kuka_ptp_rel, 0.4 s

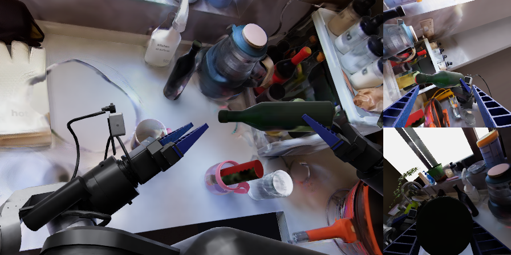R joints -6 -64 -3 -126 -124 38 -111, 373 -103 338, 46 88 -10, 71 -43 -55, 64. L joints 11 65 -46 -129 51 -47 42, 290 111 271, 77 -56 31, -39 -3 92, 92. Camera 63 243 709, 44 -25 -86, 19 -91 36

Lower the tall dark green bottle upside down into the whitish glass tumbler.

R: PTP_REL {A1 2.75, A2 -14.44, A3 -21.62, A4 -1.70, A5 3.14, A6 21.45, A7 -8.82}
R: GRIP(23.1)
L: PTP_REL {A1 -9.71, A2 10.19, A3 2.06, A4 18.68, A5 -12.12, A6 -3.93, A7 -3.67}
L: GRIP(87.5)
